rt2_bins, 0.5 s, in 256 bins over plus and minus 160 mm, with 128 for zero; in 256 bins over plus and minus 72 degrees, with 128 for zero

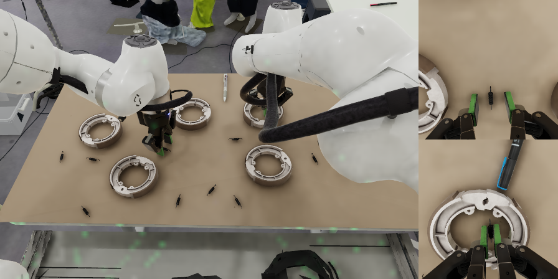R 590 -168 17, 0 0 -100, 6 -100 0, 6. L 452 147 14, -1 -1 -100, 91 -41 0, 38. Camera -124 -6 705, 66 2 -75, 1 -100 -2

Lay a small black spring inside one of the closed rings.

0 128 128 128 128 128 128 255 128 127 127 128 128 128 137
